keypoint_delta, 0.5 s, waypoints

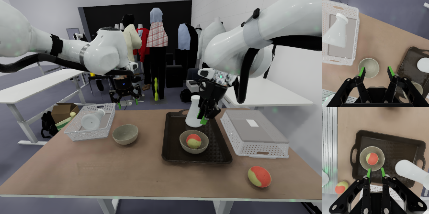R 163 346 506, -30 95 -2, -13 -2 99, 34. L -180 323 622, -2 98 21, 95 -5 32, 78. Camera 496, -2 48 88, 100 5 0

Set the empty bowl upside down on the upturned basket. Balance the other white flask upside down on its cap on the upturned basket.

R299518504534510511516502516 L360527554500496505501492538
